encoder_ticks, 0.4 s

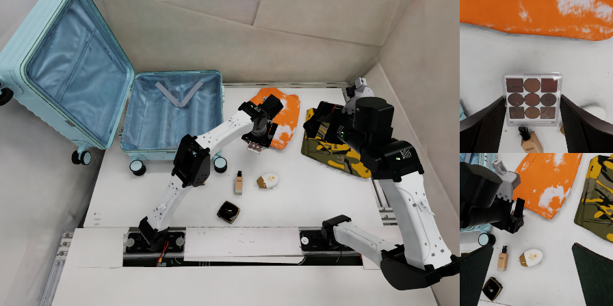R joints 18 54 80 -53 5 22, 252 -227 341, 87 19 -46, 5 -95 -30, 95. L joints -48 137 131 -62 -9 -20, 364 -68 86, 37 -16 -92, -43 -90 -1, 62. Camera -195 40 927, 52 0 -85, -1 -100 -1
2252,2664,2954,1448,2106,2302,95,1500,3603,3538,1341,1945,1815,62

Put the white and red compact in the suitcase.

2252,2664,2954,1448,2106,2302,95,1535,3566,3553,1289,1954,1832,49
